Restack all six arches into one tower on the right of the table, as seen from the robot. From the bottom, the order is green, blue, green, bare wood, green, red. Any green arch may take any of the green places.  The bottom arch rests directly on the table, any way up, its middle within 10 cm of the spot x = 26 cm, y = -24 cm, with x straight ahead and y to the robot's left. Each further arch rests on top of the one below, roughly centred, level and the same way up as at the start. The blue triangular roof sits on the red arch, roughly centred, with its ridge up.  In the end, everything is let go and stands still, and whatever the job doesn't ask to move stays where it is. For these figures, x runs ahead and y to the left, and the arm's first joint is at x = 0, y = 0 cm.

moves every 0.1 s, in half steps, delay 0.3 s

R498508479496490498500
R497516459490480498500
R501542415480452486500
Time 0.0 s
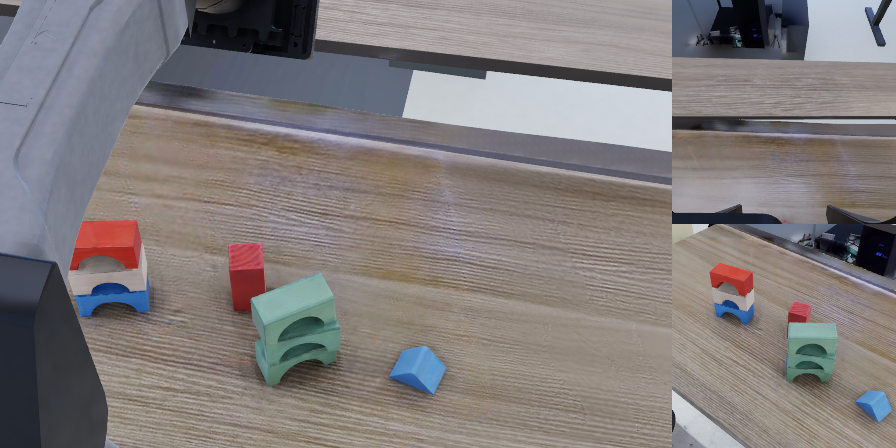C549 R484624406513565575598500483073

R509574377465430475500
R516616367457422469500
R518634378453420468500
R508654409458428477500
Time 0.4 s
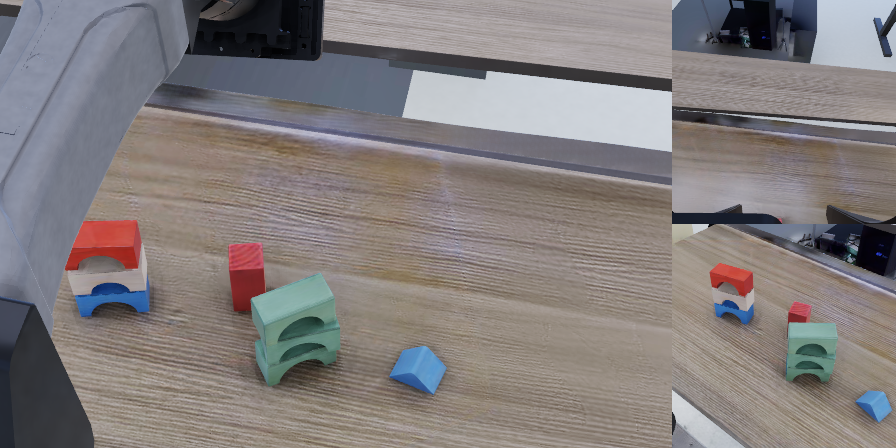C549 R485624401508564576600495493073

R501658435462438483500
R494628460473456492500
R495592482484472497500
R502546501496486498500
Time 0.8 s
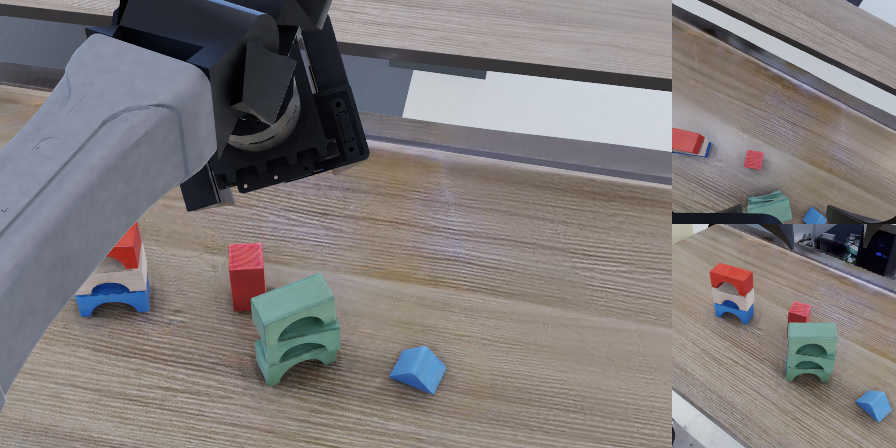C549 R490643384497578562595483526073

R504526506500492500500
R503516503
R500518500
R497520497
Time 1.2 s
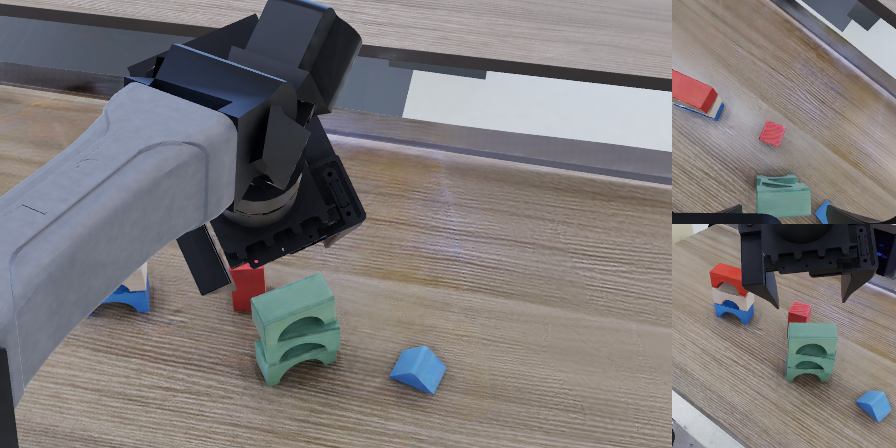C549 R488655380491584554590483541073

R496520494494500504500
R497518492494500504500
R498512495
R499506497
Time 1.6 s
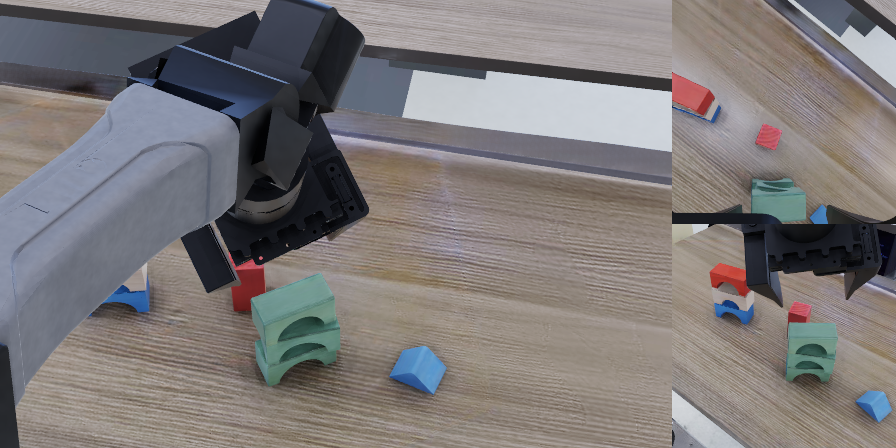C549 R489656381491583555589482542073

R499502497
hold
hold
R504510500
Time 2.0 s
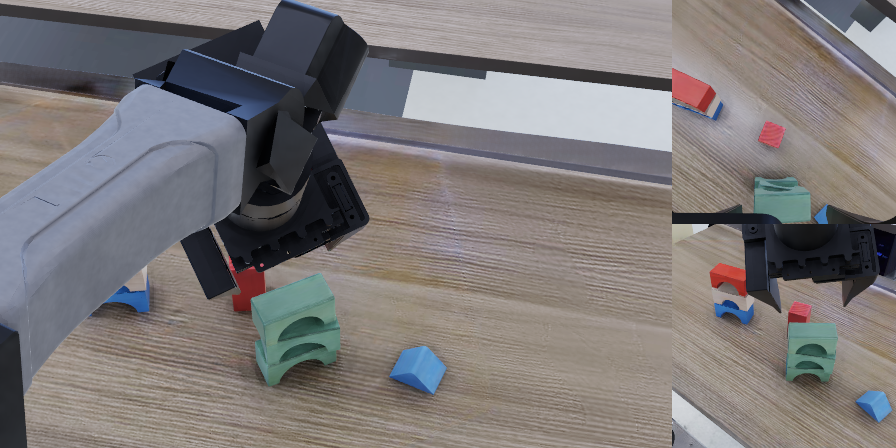C549 R489657380490584553589484542073

R512518503495500502500
R508540501485500509500
R504554502477500512500
R503556497477498512500
R508552493482498511500
R511530496490500507500
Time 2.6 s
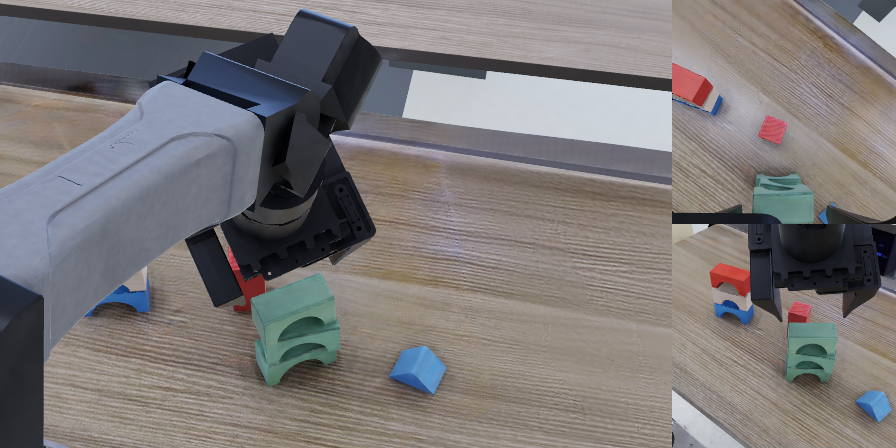C549 R489664379486588546590492543073

R507514499
R502500505
R501496507
R501496507
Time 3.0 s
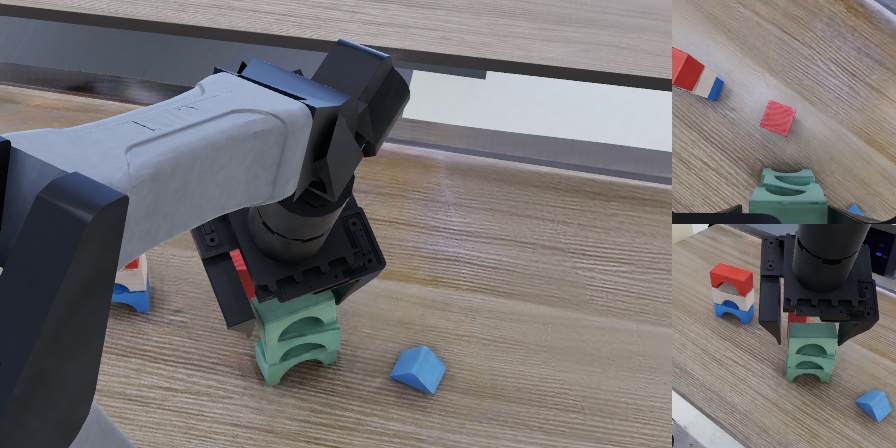C549 R490671378481591538590501543073

R502496505
R502496505
R502496505
R500496504
R501498503
R501498503
R501498503
hold
R502498501500500500475
R502496501501500498475
R500494500501500498487
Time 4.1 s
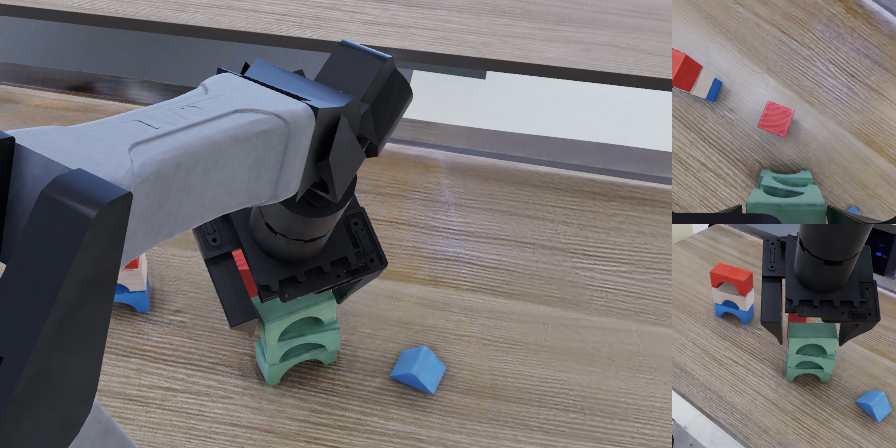C549 R491671378481590538590501543073

R500490500503498497492
R501466498512500492492
R501440498521500488492
R536430479518512489490
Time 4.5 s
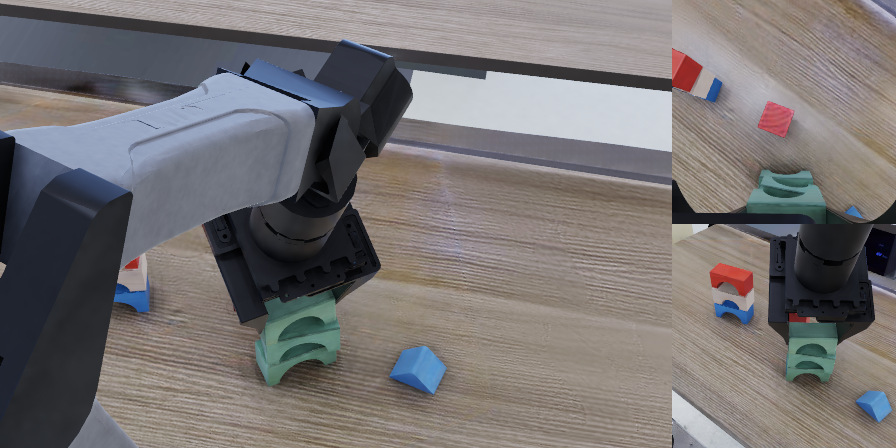C549 R490671378481590539590501543057

R572436458510524493490
R615468429497548503490
R632494412490560507490
R641524410491570511490
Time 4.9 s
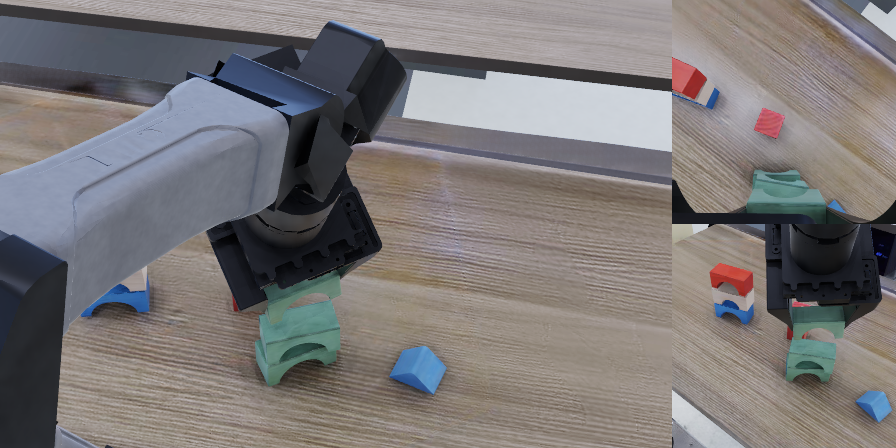C549 R494662378488587548591491540057

R647538417494574508490
R651556432498572504490
R658566442501570498490
R633584457498558499490
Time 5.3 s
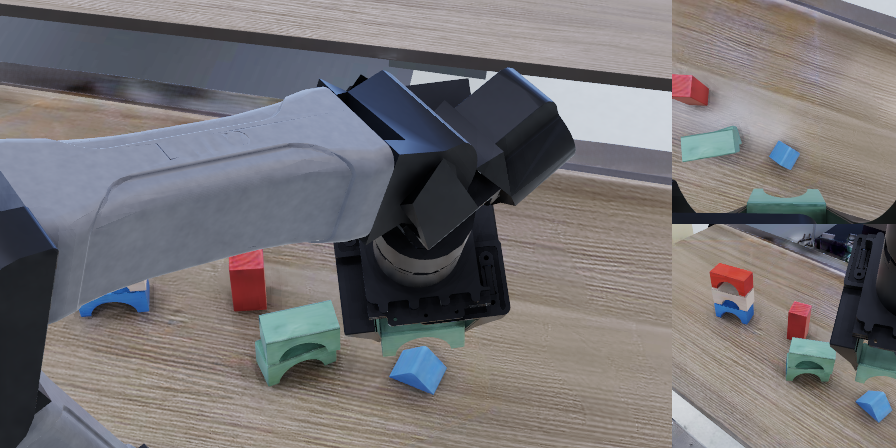C549 R520662363505588547600495500057

R607596467497544501490
R567580482498528499490
R542560490498516499490
R525530494498510495490
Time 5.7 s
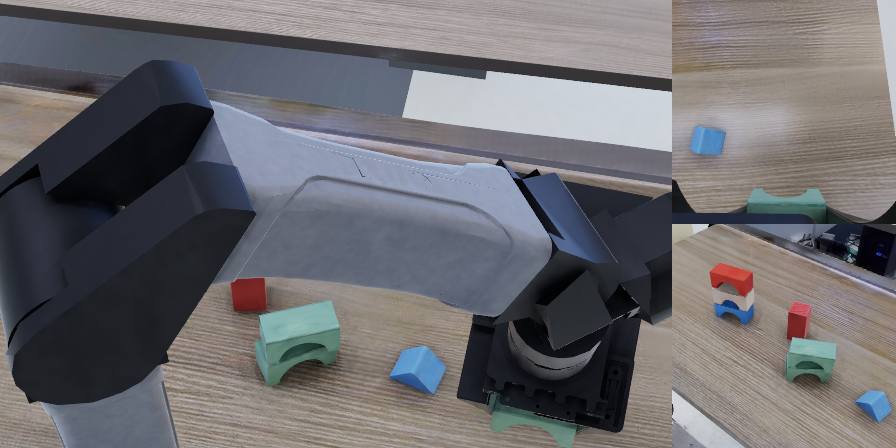C549 R540676354514589543595500469057

R512518492497508497490
R504514491496506500490
R496514489497506503490
R494514489496506505490
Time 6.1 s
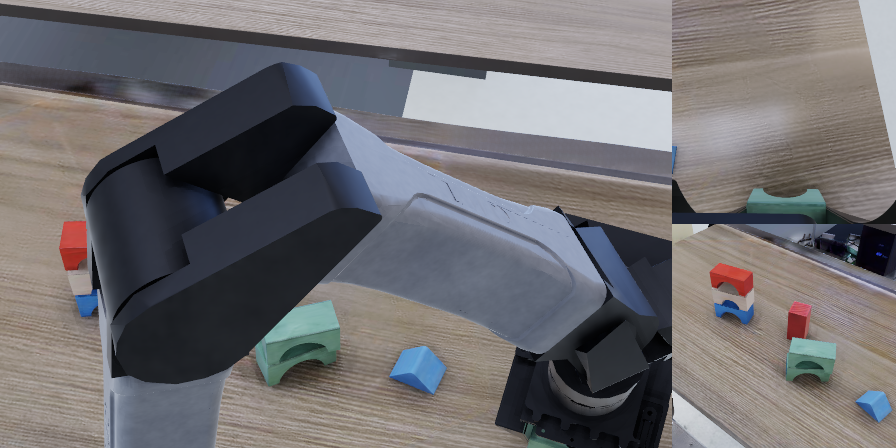C549 R545682355517589543594499465057

R494514489496506505490
R494514489496504505490
R493512490
R496506494
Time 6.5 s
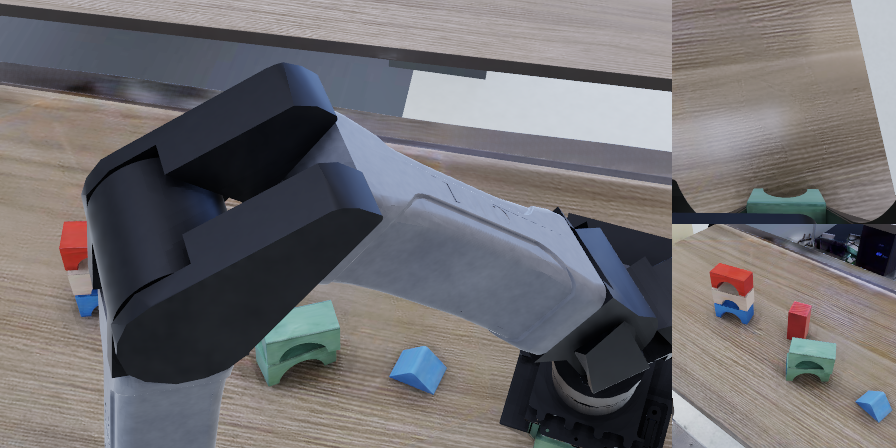C549 R546683354518589542593498464057

hold
hold
hold
R497506501499500502490
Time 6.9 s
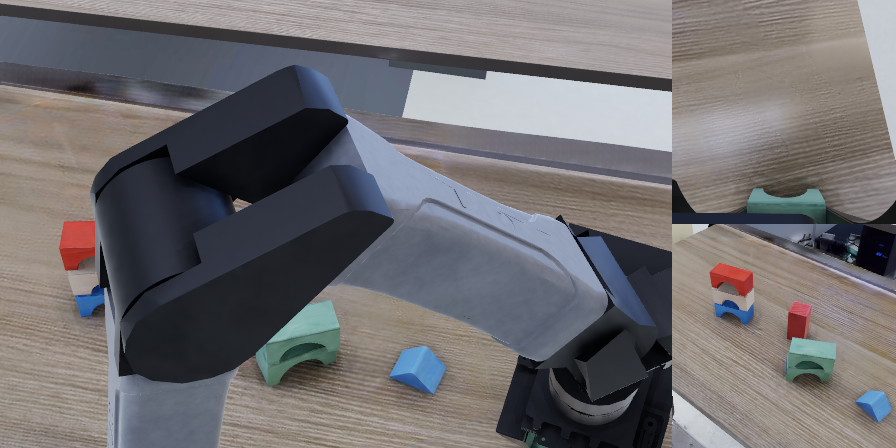C549 R545684353517590540593499463057

R496512500498500504490
R494514499
R494514499499500506490
R496500500499500502517
R496488500500500500517
R491454500502500495514
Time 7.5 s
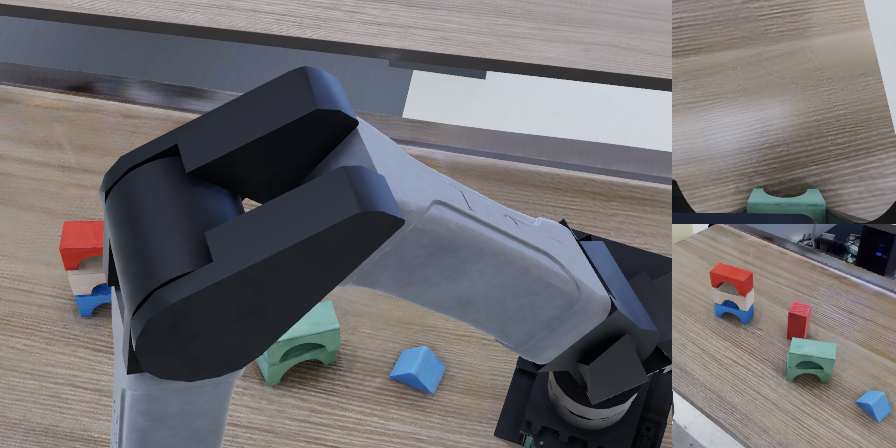C549 R544686353516590540593500462057

R487418499504498486500
R448390503505496489500
R411378508502492495500
R368400520498490504500
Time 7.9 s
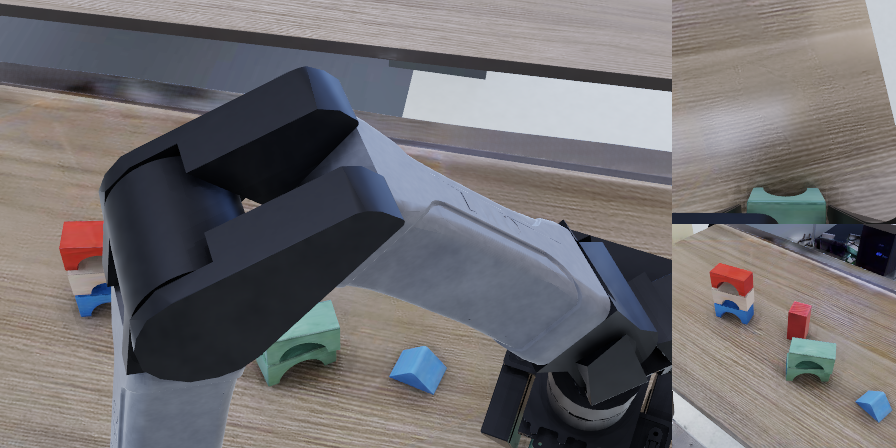C549 R544684353516590540593500462074

R340428533496488514500
R327452538494486517500
R327460538493488516500
R334464541493488515500
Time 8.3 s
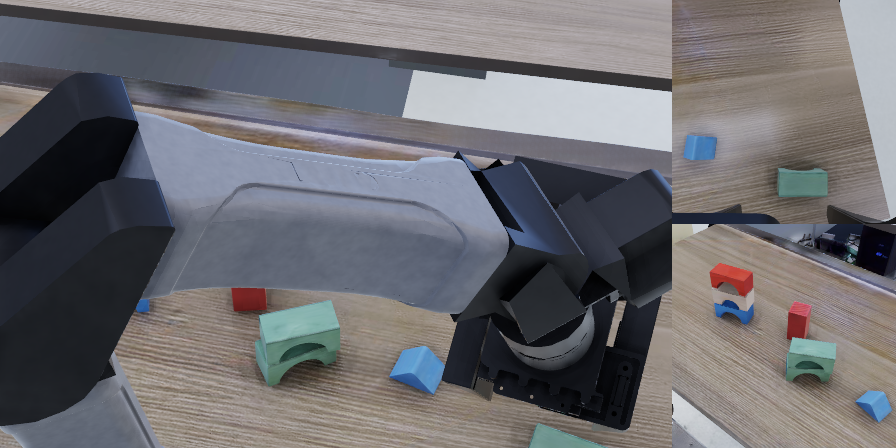C549 R531664357523587544594492467074

R340468544493490510500
R343474546496490509500
R345480546496490509500
R349486548496492509500
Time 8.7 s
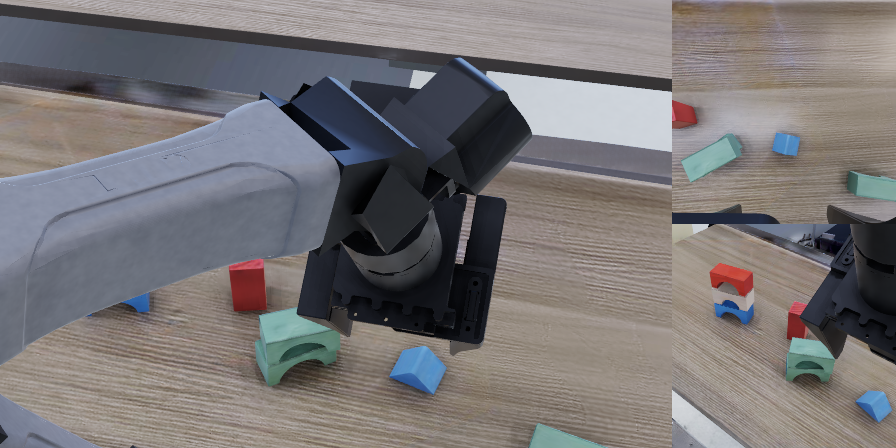C549 R509658366514588545598496478074

R352488552497492507500
R356490562500494504500
R360490577503494503500
R378500581505496502500
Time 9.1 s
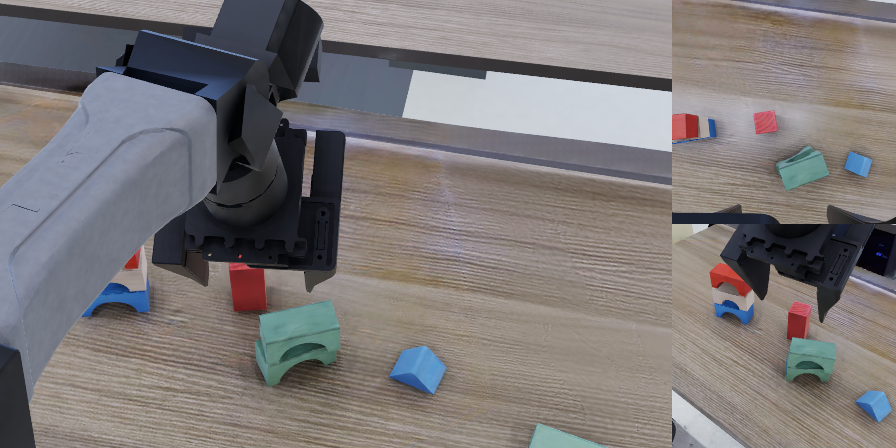C549 R482656376503589545600499494074

R392510579508498501500
R430516558508504501500
R458516540508506501500
R483500528508506501500
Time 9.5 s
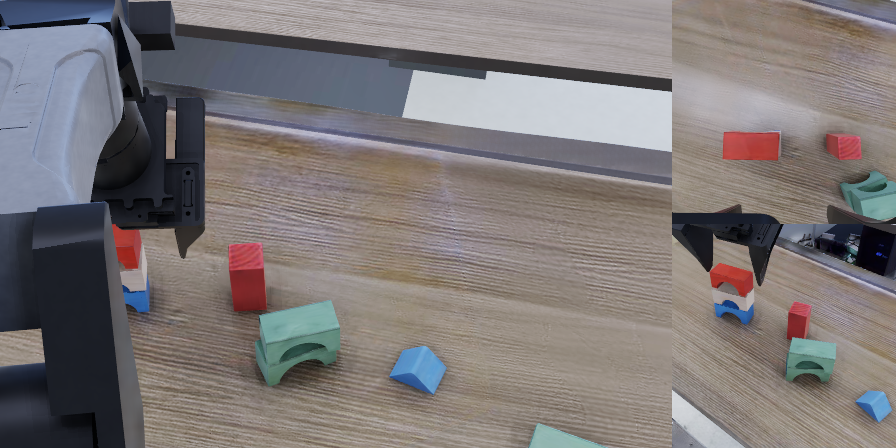C549 R459659385497592540600501506074

R493492521509504500500
R494492513506502501500
R495490511
R494492508
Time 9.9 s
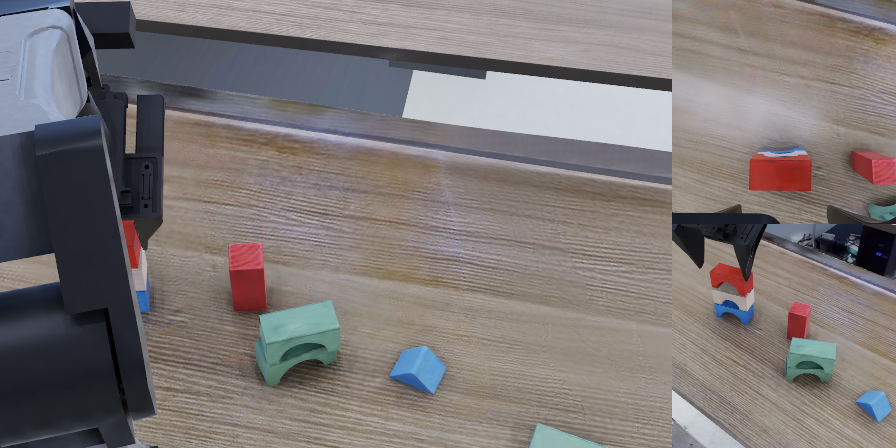C549 R452662390498591540600500504074

R495492506
R495492506
R495492506
R496492505
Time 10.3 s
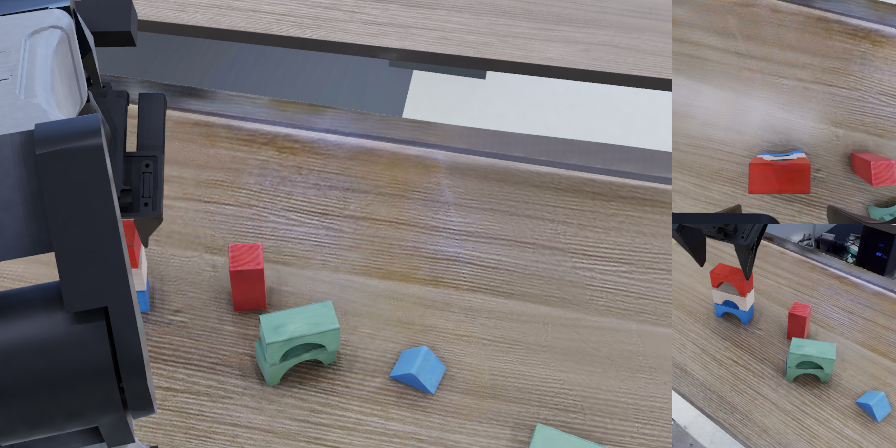C549 R452662390498591541600500503074

R496492505
R497496503
hold
hold
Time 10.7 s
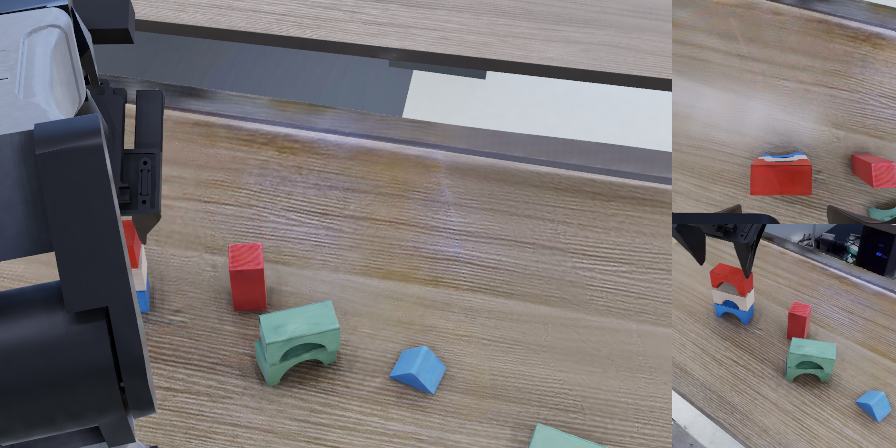C549 R452662391498591542600501504074

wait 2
R497520516504498502500
R493542534506498501500
R497558531502498501500
R502572516496498498500
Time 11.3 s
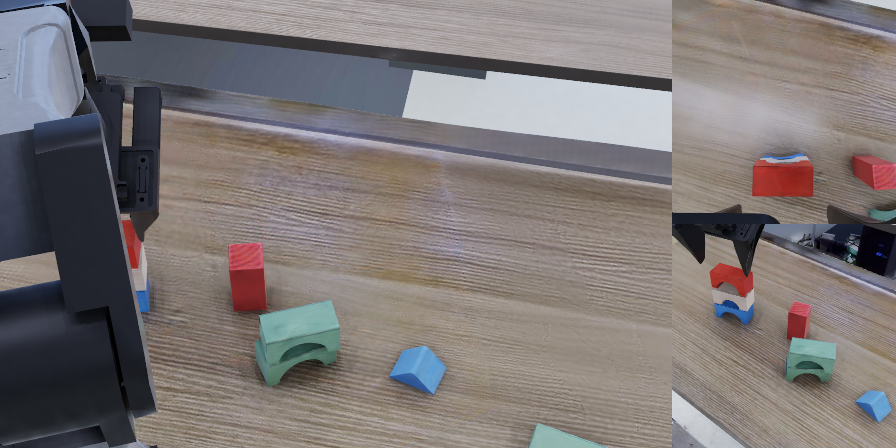C549 R451661391498590543600501504074

R504552502
R503530499
R503516499
R506514496
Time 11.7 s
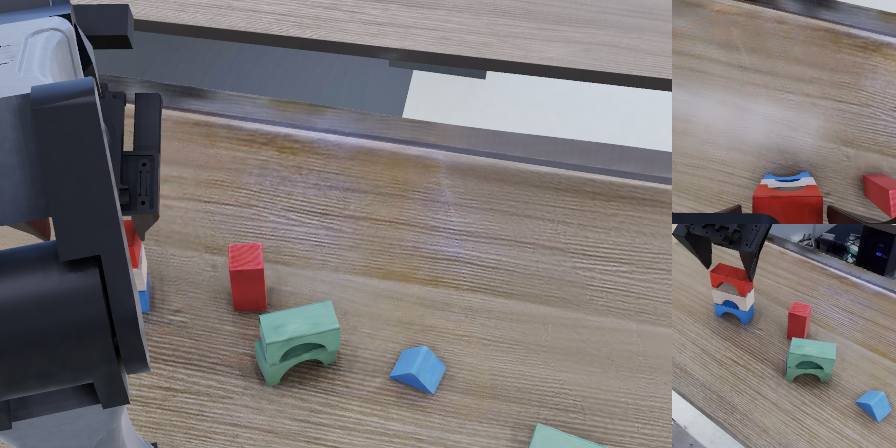C549 R450668396497590544600501504074

R507516490
R508516488494498499500
R506516487494498499500
R504512491
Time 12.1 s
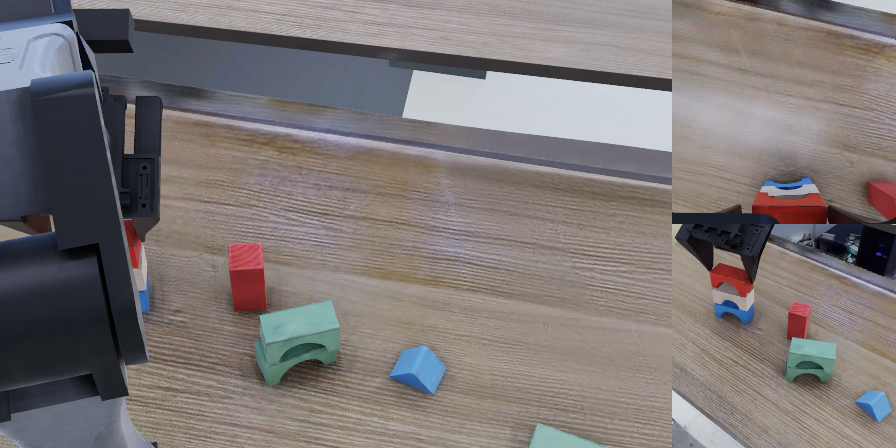C549 R450669397497589546600501504074

R503508493
R502504496
hold
hold
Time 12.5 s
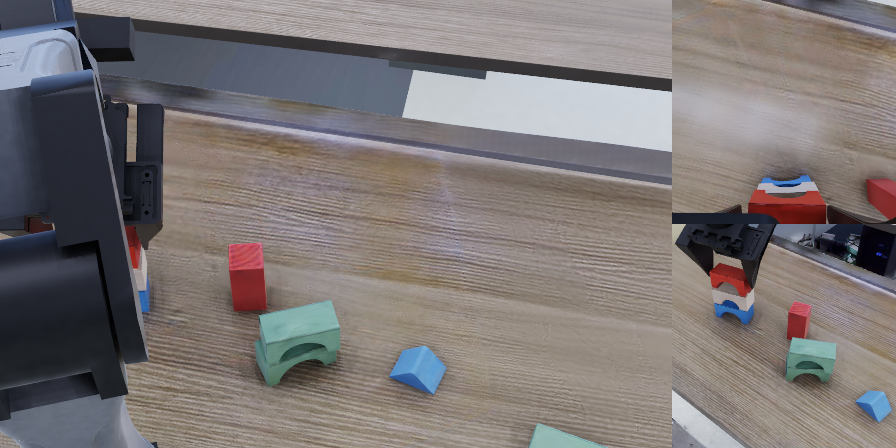C549 R451671396498590544600500505074

hold
hold
R498500499500500500475
R498500499500500500475
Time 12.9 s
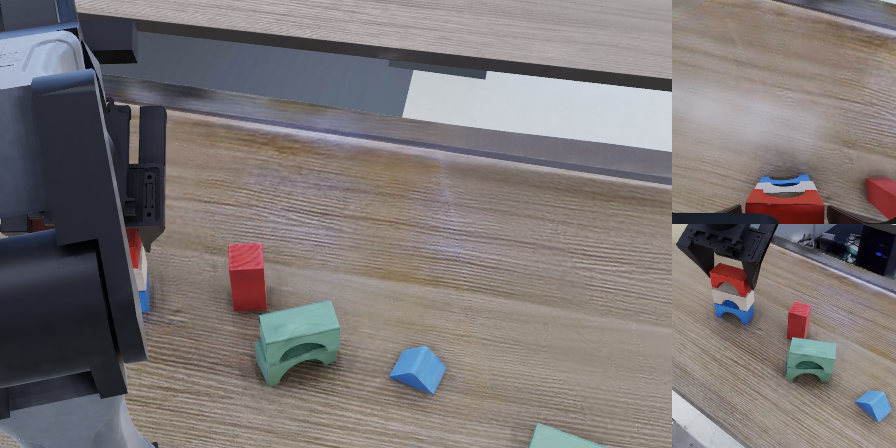C549 R451671396497590544600501505074

R501496498500500500487
R501492498503502499492
R501468498510502502492
R502442496518500504492
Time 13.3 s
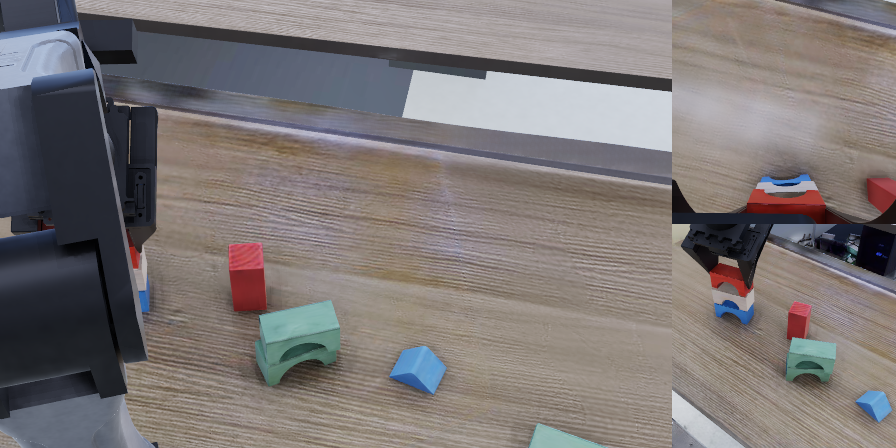C549 R451671396497590544600501505057

R539426502516500503490
R577420509511502500490
R629444521503512497490
R653460530502518496490
R661490533499522497490
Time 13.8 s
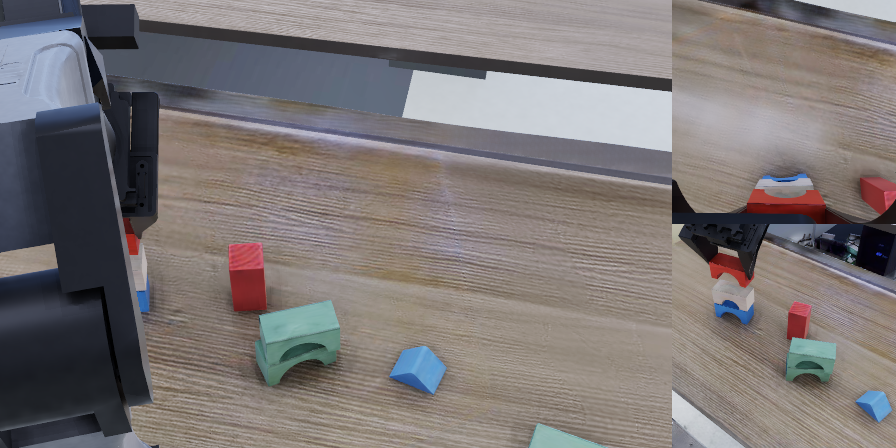C549 R456664396496587549600503503057

R660514535497522497490
R649542545499520497490
R646554560504520495490
R614572563507514494490
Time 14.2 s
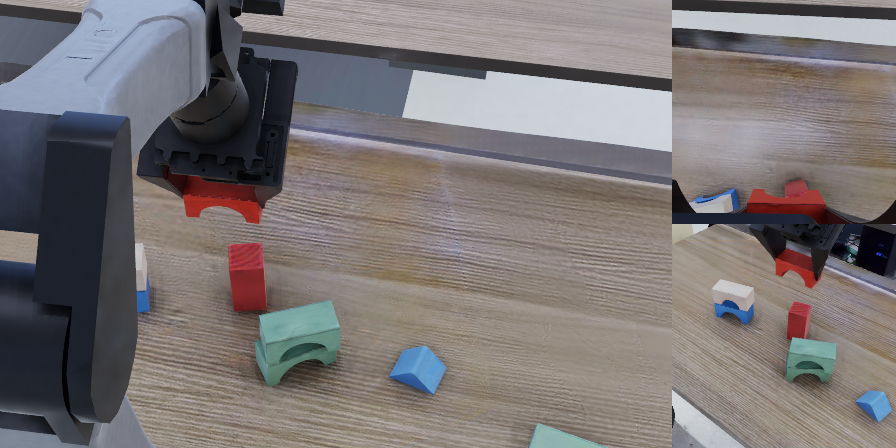C549 R484662400507588547599501484057

R587584559509510495490
R549566546509502495490
R527548538508498497490
R511520529508498497490
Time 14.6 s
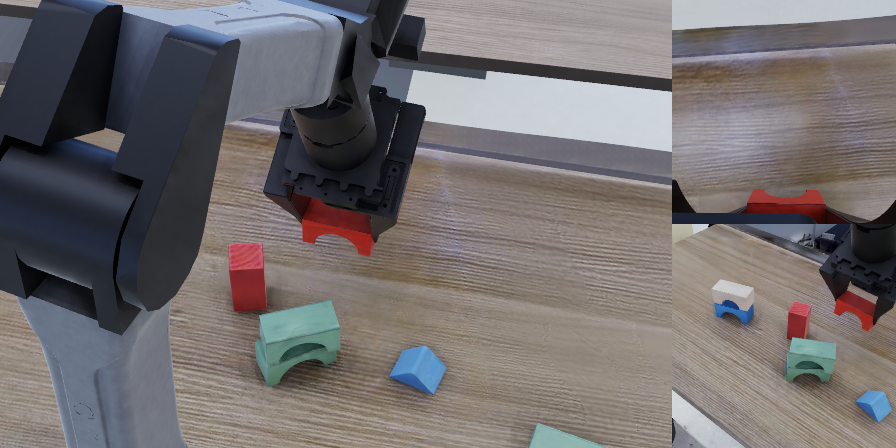C549 R503675403511591540596501472057

R510502522509498495490
R506494516508500497490
R505494513506500496490
R503494508
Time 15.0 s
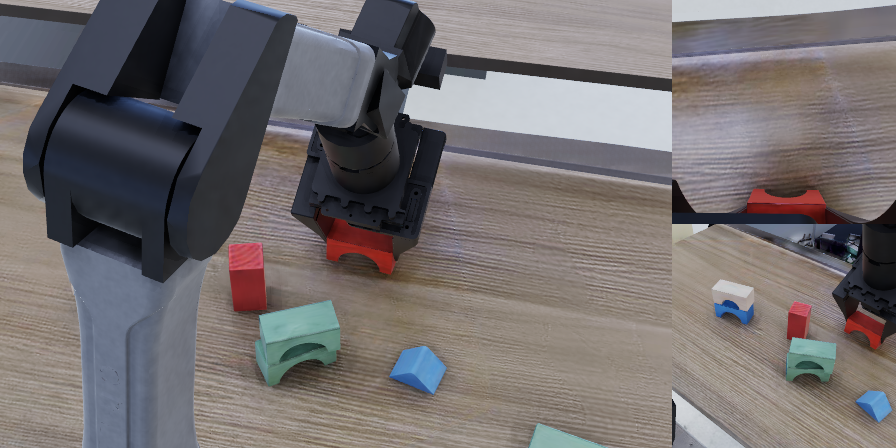C549 R506684407512591540596500471057

R503496508
R502496505
R502496505
R500496504
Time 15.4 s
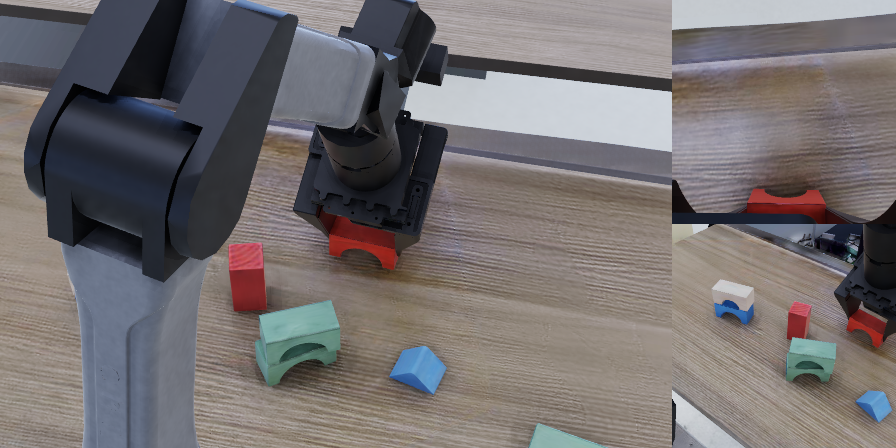C549 R507684408512590542596500472057

R499496502
hold
hold
hold
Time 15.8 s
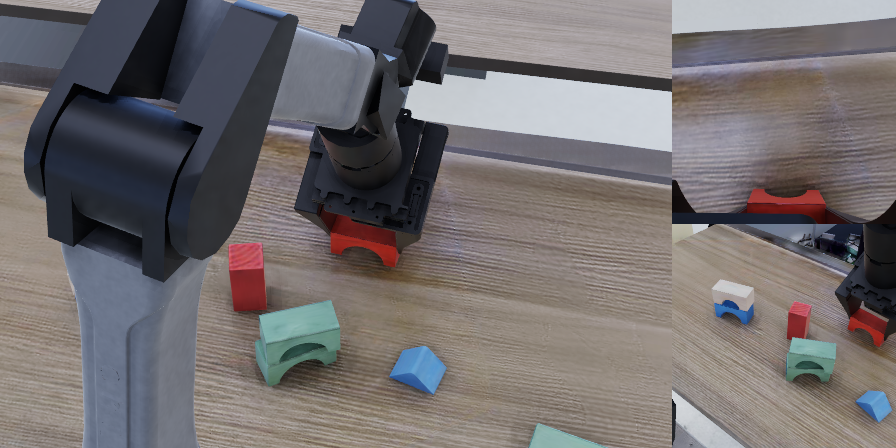C549 R507684408513590543596500472057

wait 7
R499504497499500502490
R500512496497500503490
R498514495
R496518494494498504490
R496510494495498502518
R497500492497500503518
R490464474503500499514
R483430455508500497500
R440406433505490498500
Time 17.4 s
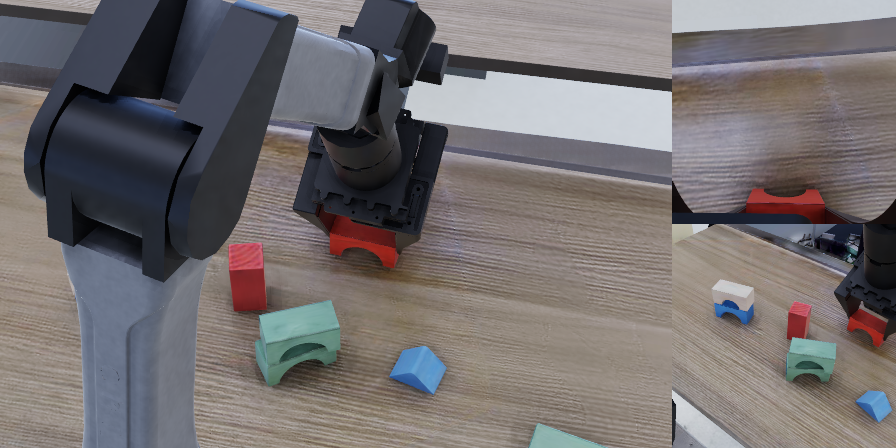C549 R507684408513590542596500472076

R405402429497480501500
R364430432489470504500
R333460431481462507500
R323488435479464508500
